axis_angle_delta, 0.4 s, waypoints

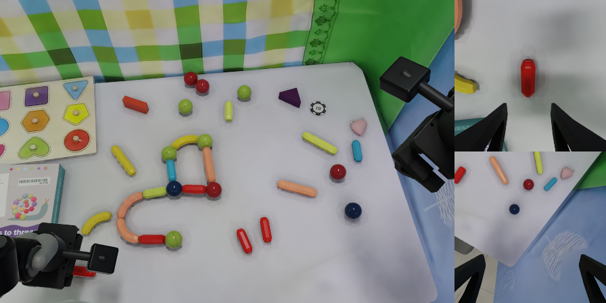R 277 -257 339, 29 -1 -96, 61 -77 19, 89. L 229 309 78, 1 -1 -100, -98 20 -1, 40. Camera 43 40 830, 46 -5 -89, -11 -99 0

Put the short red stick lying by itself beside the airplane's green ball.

left position: -0.2 0.2 -0.2; rotation: 0.77 0.39 0.50 0.3
